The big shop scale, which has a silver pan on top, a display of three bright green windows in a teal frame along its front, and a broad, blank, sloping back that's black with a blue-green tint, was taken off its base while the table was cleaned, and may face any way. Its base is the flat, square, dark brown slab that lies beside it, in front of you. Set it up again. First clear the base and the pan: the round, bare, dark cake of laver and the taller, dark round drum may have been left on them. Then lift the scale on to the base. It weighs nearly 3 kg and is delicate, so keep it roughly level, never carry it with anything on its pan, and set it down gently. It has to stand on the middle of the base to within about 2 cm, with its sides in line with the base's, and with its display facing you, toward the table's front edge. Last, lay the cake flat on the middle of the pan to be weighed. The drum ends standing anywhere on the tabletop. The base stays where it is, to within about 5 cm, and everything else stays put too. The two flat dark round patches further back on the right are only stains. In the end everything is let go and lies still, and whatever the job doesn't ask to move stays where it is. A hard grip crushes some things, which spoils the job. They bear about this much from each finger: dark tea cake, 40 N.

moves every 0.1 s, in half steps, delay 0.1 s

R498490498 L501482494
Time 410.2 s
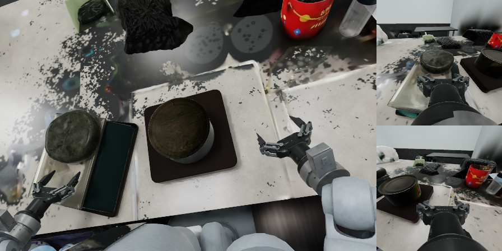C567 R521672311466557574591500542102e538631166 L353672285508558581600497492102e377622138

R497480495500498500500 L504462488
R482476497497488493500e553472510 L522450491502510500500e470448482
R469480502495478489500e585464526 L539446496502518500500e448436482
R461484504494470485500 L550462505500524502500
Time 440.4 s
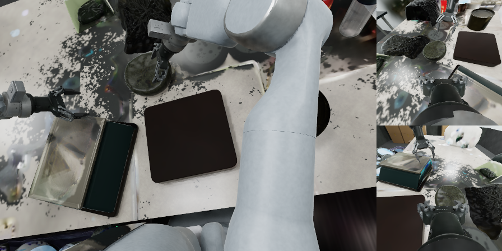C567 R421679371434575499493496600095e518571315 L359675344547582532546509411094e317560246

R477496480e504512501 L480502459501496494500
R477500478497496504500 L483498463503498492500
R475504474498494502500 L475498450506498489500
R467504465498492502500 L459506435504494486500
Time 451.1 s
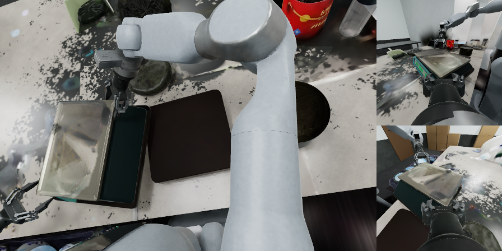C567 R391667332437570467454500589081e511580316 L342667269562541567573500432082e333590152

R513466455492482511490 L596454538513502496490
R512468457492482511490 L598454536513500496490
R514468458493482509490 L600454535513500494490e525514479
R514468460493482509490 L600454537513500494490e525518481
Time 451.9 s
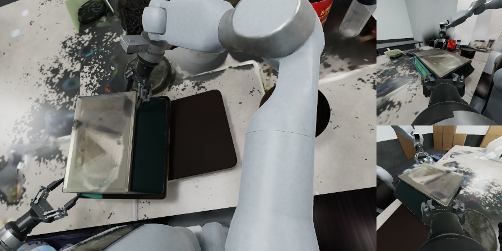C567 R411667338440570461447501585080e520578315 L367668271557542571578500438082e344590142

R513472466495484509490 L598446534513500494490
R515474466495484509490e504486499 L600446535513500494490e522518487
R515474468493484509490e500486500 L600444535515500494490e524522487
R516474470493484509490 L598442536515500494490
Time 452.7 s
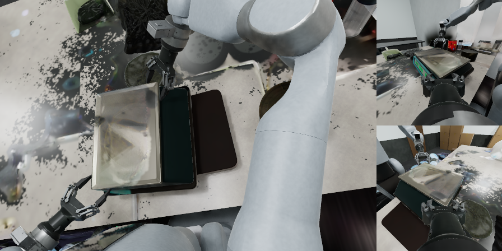C567 R431667343444570457440500580080e526577314 L392668274551542575583500444082e352592137

R516486476493488507490e496490501 L588436537517498494490
R516488476493488507490e492488501 L584434536517500492490
R511486477493488507490 L579432538517498492490
R507486479495488507490 L575434537517498492490
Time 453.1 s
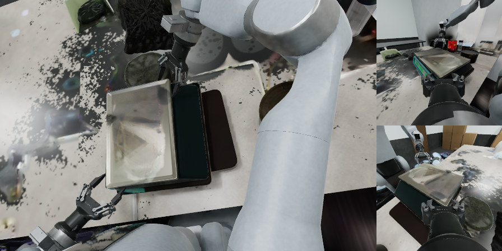C567 R440668346445570455437501578080e527576313 L403669275548542577585500447081e354595137

R505488477493488507490 L570434534517498492490
R504490474493488507490 L566434536517498492490
R501490476493490507490e490494503 L562434535517498492490
R501490476495490507490e488492502 L557432537517498492490e522538499
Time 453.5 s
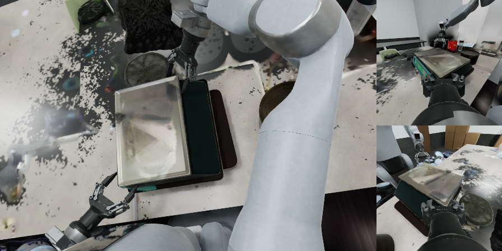C567 R447669348447570453435501576080e528577313 L411669276546542578586500449081e356599137

R497490477495490505490 L553432538517496492490e524538499
R493486479495490507490 L549430539517496492490
R491488477493490507490 L543432539517496492490
R490492474493490507490 L539434538517496492490
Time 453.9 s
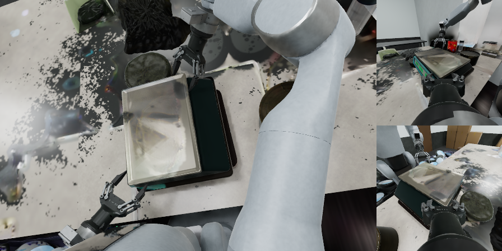C567 R453670349448571452433501575080e527577313 L419670277545542579587500451081e360604136

R484498473493492507490 L531438537517496494490
R480500473495492507490 L523442538517498494490
R474504470493492507490 L517446537517498492490
R470504467493492507490 L513450536517498492490
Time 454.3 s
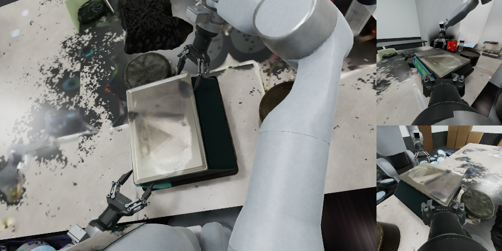C567 R456672351448571452433501574080e527579313 L424672278544542579588499452081e362608137

R468502467493492507490e479502505 L511448534517498494490
R464498467495492507490e479498505 L507444533519498495490
R464496467493492507490 L507442535519498495490
R465498465493492507490 L507444533517498494490
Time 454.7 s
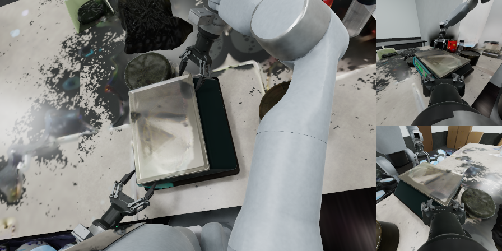C567 R457674351448571452433501574080e526579314 L424674278544542580588499452081e362610137

R465500465493492507490 L507446533515498494490
R465502463493492505490 L505450533515498494490
R471504465493492505490 L504458527513498496490
R475508466493492503490 L503468523510498497490
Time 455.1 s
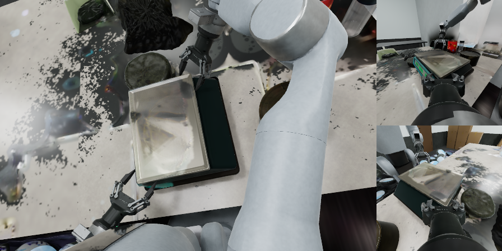C567 R457674351448570452433501574079e526580314 L424674278544541580588499452081e362610137

R478508471495494503514 L502476516508498499514
R482510473496494501500 L500484512506500501500
R500500500500500500500 L500500500500500500496
R500500500500500500492 L500500500500500500490
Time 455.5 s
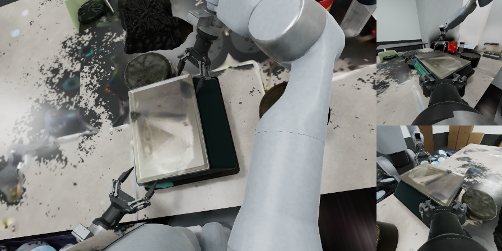C567 R456675350448570451432501573091e525580314 L425672280544539581588500452091e363611137

R500498500500500500489 L500498502500500500492
R498498498500500500492 L497498506
R499500496 L497498506
R497500495 L497498506
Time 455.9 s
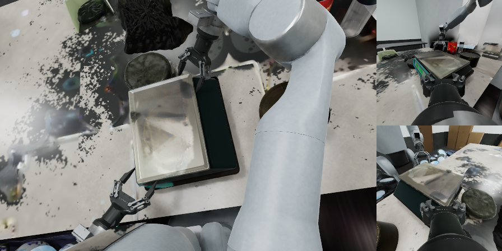C567 R456675351448570451432501573085e525580314 L425672279544539581588500452086e363611137

R497498495 L497498506502500500506
R497498495498498500507 L497498506
R505488497502500498514 L486488502502504502514
R512478498507500497511 L474480498502508502511
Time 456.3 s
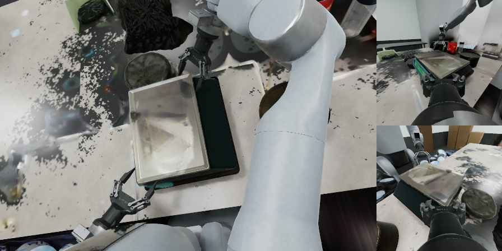C567 R456674350448571451432501574086e526579314 L424672279545539580588499452087e361611138

R526470486505508497508 L471474520502518502507
R536470475503516496500 L472474542500528502500
R536476459500518498500 L469476558499532506500
R527480453500520500500 L474488557497534510500
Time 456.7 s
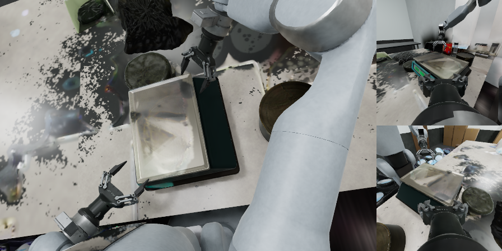C567 R461670347446573458438500579096e536570310 L420668284557540572579498439096e349613146

R521488451498520502500 L480492556494534511500
R517492450497520504500 L482498554494534513500
R515494452497522506500 L484500552494534513500
R515494452497522506500 L484502552492532513500
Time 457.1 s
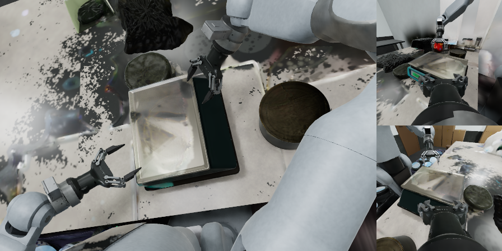C567 R464668338439572466452500588096e550564301 L417666294570548553561500420096e330620170

R515496452497522506500 L482502552494532515500
R511494451497522506500 L482504552494534515500
R511496453497522504500 L484504552494532515500
R511496453497520504500 L482504554496532516500
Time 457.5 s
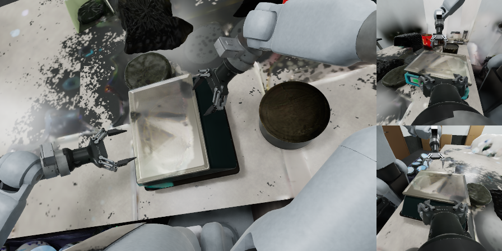C567 R467667329432569476467500594096e563562290 L415666303576557531538500408096e319620198

R511496453499522506500 L486502553498532514500
R509496455499522506500 L486502557498530514500
R507496452497522504500 L490500553498532514500
R506496456499522504500 L490500553498532514500e517488622
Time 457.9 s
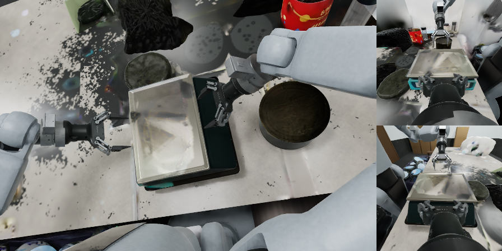C567 R468667320427567487483501599096e574564278 L413667312575566511514501401096e321625222

R505494454499522504496 L490502553500532514500e516472615
R505496454499522504500 L488504553500532514500
R502494456501522506495e546546406 L493504551500532514493
R502496456501524506500e543556399 L492502553502532514494
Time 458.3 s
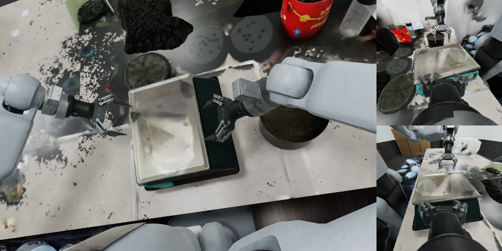C567 R470667312424565498497500600093e583568264 L412667320569572494491501400096e325623243

R500496456499524504500 L491502551504532515493e512398601
R498494455499524504500 L487506551504532517500
R498494459501524506495 L487508551504532517495
R496494457501524506495 L489504551504532515500
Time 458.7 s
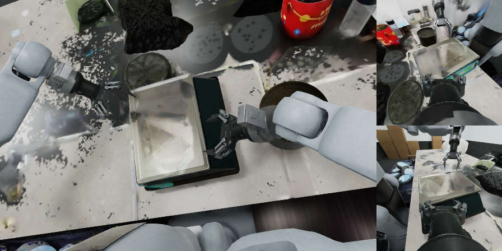C567 R471667302424564513517500599090e590582240 L412667331557579478463501407088e331604267

R498496457501524504494 L484504552506530515500
R498498455499524504500 L482506554508530515500
R500502460499520504500e482526402 L485508548506526511500
R499504465499514504500 L485508544505518509500
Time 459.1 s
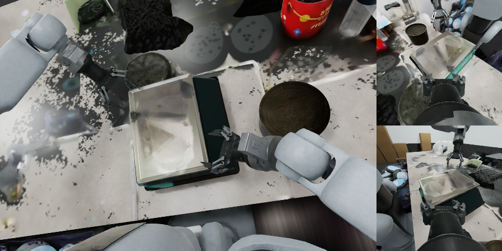C567 R471667293426562526533500595084e589595215 L412667340544584469441501419085e343586283

R502506474500510502500 L485508536503514507500e559450537
R503506482500508500500 L488504527501510504500e549462527
R502506486 L486506524501506504500
R502506486498504500500 L489506519502504502500
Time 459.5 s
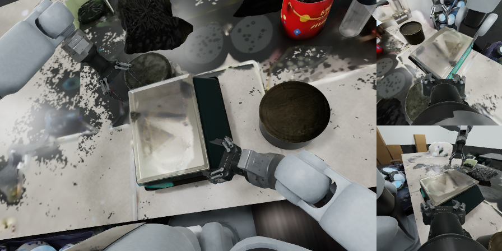C567 R470668289427561531539500592084e586596205 L411668346539586466433501426085e355577290

R504506488 L491504517502504502500
R503506490500504500500 L494502515502504502500
R503506492 L494504515502506502500
R501506490498504502500 L494502515
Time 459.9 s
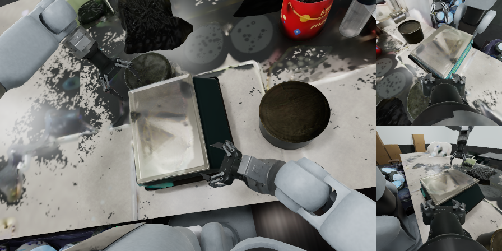C567 R471669286428561532540500591084e585595201 L411669349537586465430501428085e362574293

R503506492 L490504513501504504500
R503506496 L489502508
R502504498 L495500503
L496498501
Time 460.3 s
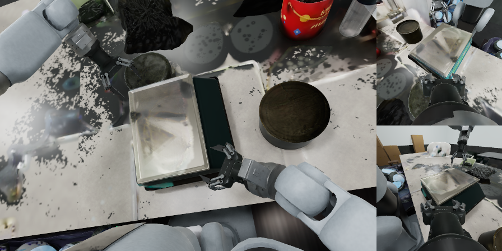C567 R471669285428561533542501591084e585595199 L410670350535586464428501430085e367572295

hold
hold
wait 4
R502512502500502498500 L503512494498498500500
R501520504 L504522488
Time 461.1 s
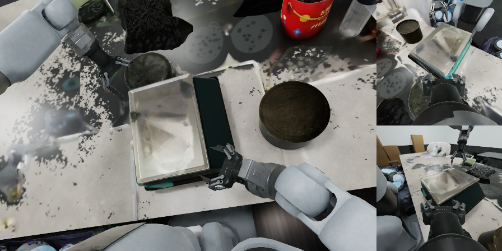C567 R471670285428561533542501591084e585595200 L410670350535587465428501430085e367572295

R495522505 L506526487
R493520507 L506524489
R489514506 L508516489
R487510506 L508512487
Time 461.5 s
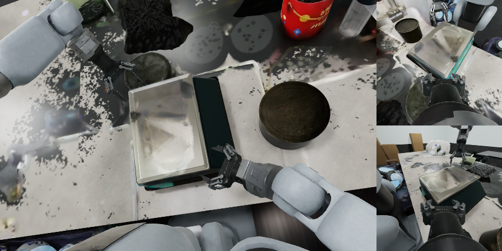C567 R470674286429562533543501590084e586596203 L411674349536586464429500430085e367572295

R489504506 L507506491
R491502505 L507502493
R495498505 L505500495
R497498504502500498500 L503500496
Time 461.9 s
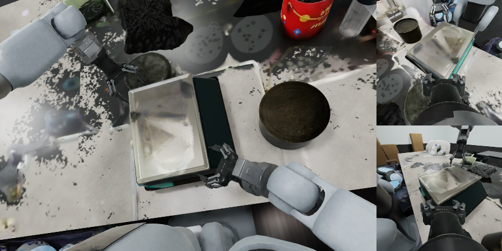C567 R468675287429562533543501590084e587597208 L413675346536586464429500430085e366572294

R499496506 L503502496e492512499
R497494504 L505502495e492514499
R497492506502500502500 L511502492496500497500
R497492508504500503500 L514502490
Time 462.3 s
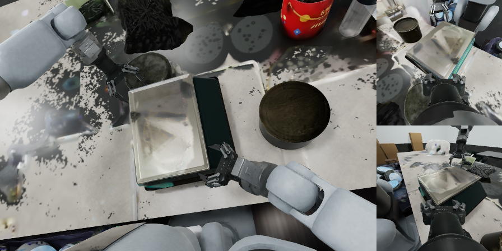C567 R468675287429562534543500590084e587597208 L413675346535586464429500429085e364572294

R497492510504502501492 L516504488496504497492
R499492510504502501492 L518504486496504497492
R498492512504502501484 L518504486496504497484
R500492514504502501484 L516504484496504497484
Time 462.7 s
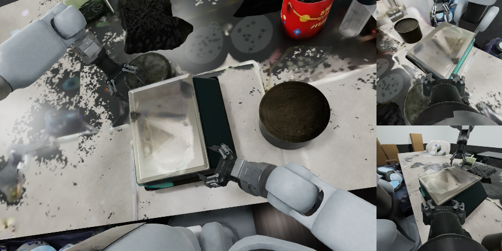C567 R467675287429561534543500590080e587597208 L413675347536586464429500429082e365573294

R504490513504502501484 L516504484496504497492
R500500500500500500484 L500500500500500500492
R500500500500500500484 L500500500500500500492
R502498500500500500492
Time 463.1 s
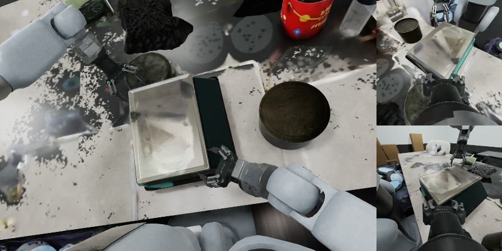C567 R468675286429562533543501590073e587597207 L413675347536586464429500429081e365573294

R503504494500500500492 L505502497500500500484
R501504494502500500484 L505502497500500500492
R501504496500500500484 L507500497498502498484
R501502496498500500484 L509502495498502498484
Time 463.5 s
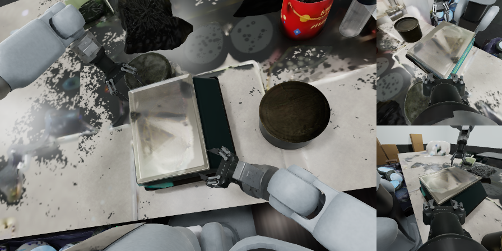C567 R468675286429561534543500590070e587597206 L412675347535587465430500429074e364573294

R500502498498500500492 L509502495498500498484
R500502498500500500492 L511502494498502498484
R498502498500500500492 L513502494498502498492
L513502494498502498492
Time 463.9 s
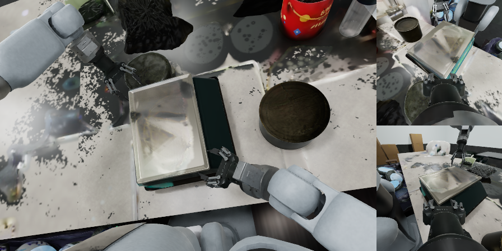C567 R468675286429561534543500590069e587597206 L411675348535587465430500429069e365573294

L513502494498502498492
L513502494
R497500504 L518504488
R496498512502500500490 L523506483498504498490
R500500500500500500490 L500500500500500500490
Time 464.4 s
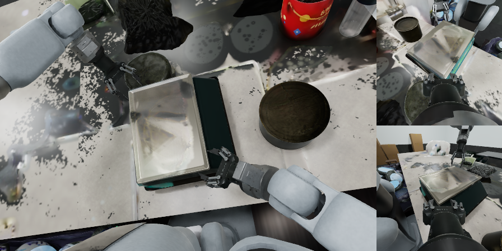C567 R468675285429561534543500590068e586597206 L411675348535587465430500429069e364573294

R500500500500500500484
R500498500502498500484
R499500494502498500484 L505502497500502500484
R502500484502500500484 L505502497500502500492
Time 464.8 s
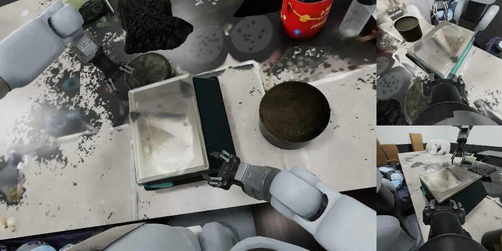C567 R469675284429562533543500590057e586596203 L411674348535587465430500429065e364572294

R503500476500500502484 L507502497500500500484
R501500482500500502484e495490481 L507502495498500498484
R495498489500498502484 L509502495498502498484
R493496491498498502484 L509502495498502498484
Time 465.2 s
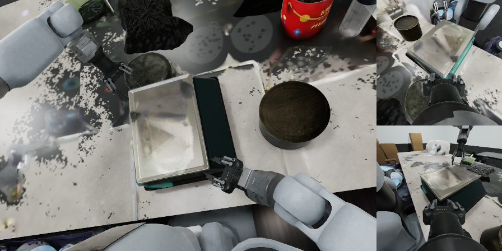C567 R471676283429561535543499590040e585594200 L410674348534587466430499429060e364572294

R493496491498498502484 L509502495500502498492
R493496493498498502492 L509502495500500498492
R493496493498498502492 L509502493498500500492
R493496493500498502492 L509502493
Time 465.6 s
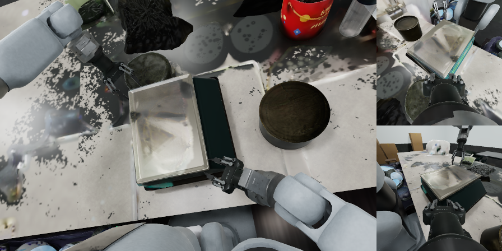C567 R471676282429562535544499590038e585594199 L410674348535587466430500429060e364572294

R491496493 L511502495
R491496493 L511502495
R491496493 L511502495
R491496493 L511502494
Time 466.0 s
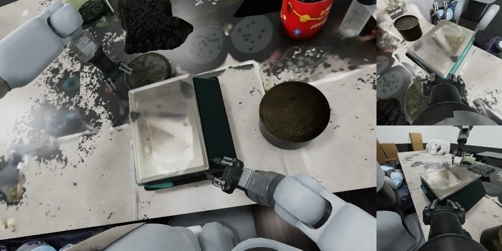C567 R471676282429562535543499590038e585594199 L410674348534588466430499428059e364572294

R491496493 L511502494
R490496497498498502540 L511502495499502496523
R490494501495498503540 L511504494497504495523
R491492509498498502535 L508504497498502498517
R496496514502500500516 L499502504
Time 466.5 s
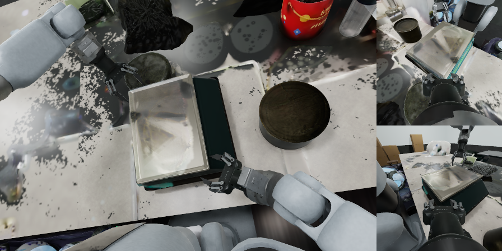C567 R470675282428561533543502590066e585594201 L412675347536586464429500430077e365574294

R498498512502500500505 L495500505
R499500506 L493498505
L493498505
L493498507
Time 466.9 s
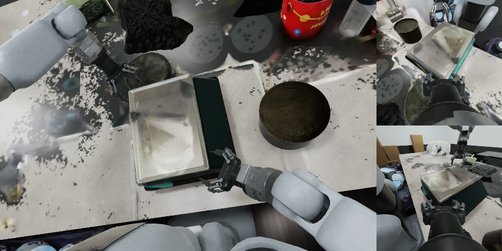C567 R469675284428561533543501590081e586595202 L413675347536586464429500430081e365574294

L493498505
L493498505
L495500503
L495500503
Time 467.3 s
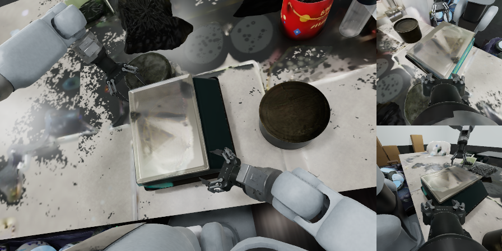C567 R469675284428561533543501591081e586595203 L412675347535586464429500430081e365574294

L497500504
hold
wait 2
R496500512500500498500 L498500498
R493500523 L499500496
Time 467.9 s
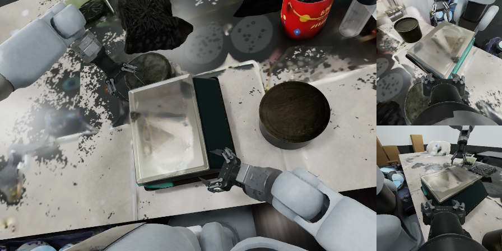C567 R469675284428561533543501590081e586595203 L412675347535586464429500429081e365574294

R493498517 L499500496
R495500507 L503500496
R493500503 L505500495
R493498503 L505500495500502500500
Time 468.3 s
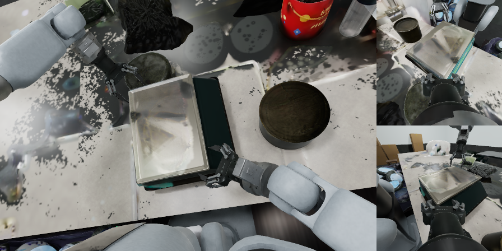C567 R468675287429562533543501590081e587597208 L412675347536586464429500429081e365573294

R498498502 L505500497
R499496504502500498500 L507500495
R499494506 L509500493498502500500
R497492508504500501500 L512500490
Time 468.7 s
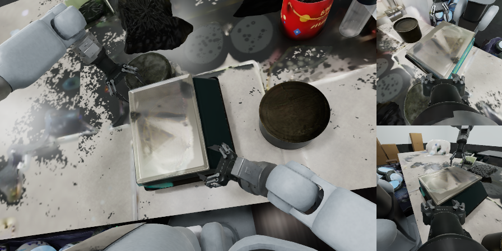C567 R468675287429562533543501590082e587597209 L412675347535587464429500429082e365573294

R497490510 L514502488496504497500
R497488510 L518502486497504495500
R496488512506502503500 L520502485497504495500
R496486514508502503500 L523502481497504495500
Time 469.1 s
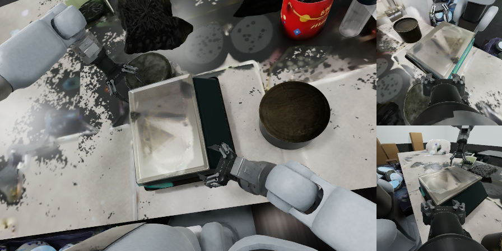C567 R468675287429562533542500591082e587597209 L412675346535586464429500430082e365573294

R496484516506502503500 L525502479497506495500
R498486514506502503492 L525504479497506495492
R498486516506500503492 L525502479496506497492
R498486516506502503484 L525502479496506497484
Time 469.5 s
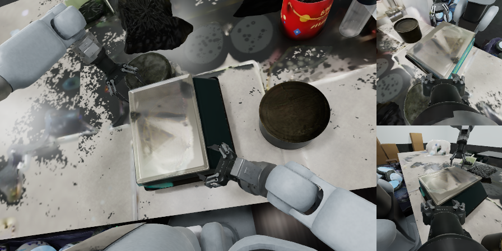C567 R467675287429562533542500591081e587597209 L413675347536586464429500429080e365573294

R499486518506502501484 L524504477494506497484e500512500
R499486518508502501484 L524504477494506497492e500512500
R499486518508502501492 L526504477495504495492
R501486518508502501492 L524504477495504495492
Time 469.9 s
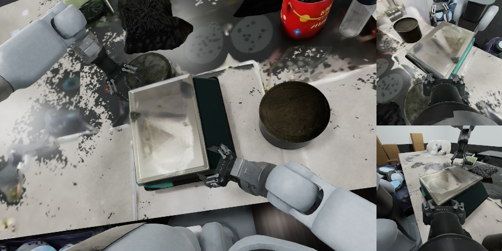C567 R467675286428562532542501591077e587597209 L413675347535586464429500430079e364574294

R501486518506502501492 L524504477495504495490
R499486518506502501490 L526504477495506495490
R499486520506502501490 L526504477497506495490
R499486520508502501490 L524504477497504495490
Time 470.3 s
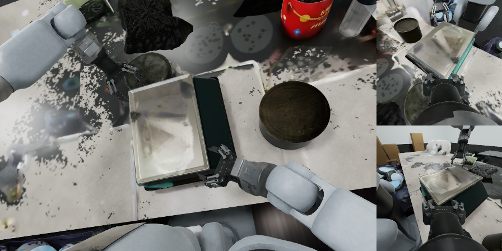C567 R467675286429562532542501591077e587597209 L413675347536586464429500430078e364574294

R499486520508502503490 L526504477494504497490
R499486520508502503490 L526504477494506497490
R499486520508502501490 L526504477494506497490
R499486520508502501490 L526504477495506495490
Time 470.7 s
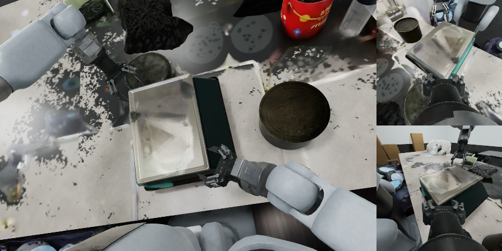C567 R467675286428562532542501591077e587597208 L412675347536586464429500429078e364574294

R499486520508502501490 L526504477495506495490
R499486520508502501490 L526504477497506495490
R499486520508502501490 L526504477497506495490
R499486520508502501490 L526504477494506497490
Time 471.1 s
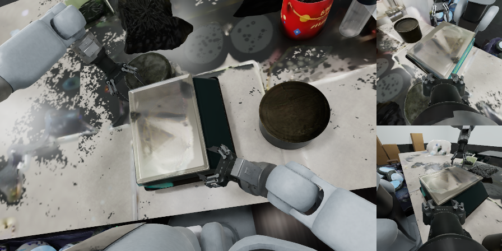C567 R467675286428562532542501591077e587597208 L412675347536586464429500429078e364574294

R499486520508502501490 L526504477494506497490
R499486520508502501490 L526504477495506495490
R499486520508502501490 L526504477497506495490
R499486520508502501490 L526504477497506495490
